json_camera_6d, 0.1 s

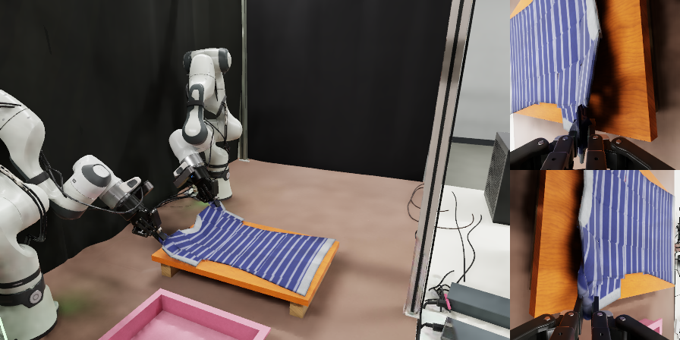R -311 222 1267, 70 71 11, 66 -57 -49, 12. L -157 140 1538, 51 83 -23, -62 54 57, 13. Camera 768, 0 -95 -32
{"right": {"position": [-0.311, 0.222, 1.267], "rotation": [0.284, -0.413, 0.865, 0.660, -0.570, -0.489], "gripper": 0.012}, "left": {"position": [-0.157, 0.140, 1.538], "rotation": [-0.597, 0.148, -0.789, -0.620, 0.538, 0.571], "gripper": 0.013}}

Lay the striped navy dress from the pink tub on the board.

{"right": {"position": [-0.312, 0.223, 1.266], "rotation": [0.287, -0.409, 0.866, 0.658, -0.573, -0.489], "gripper": 0.000}, "left": {"position": [-0.156, 0.141, 1.538], "rotation": [-0.591, 0.149, -0.793, -0.625, 0.536, 0.567], "gripper": 0.000}}
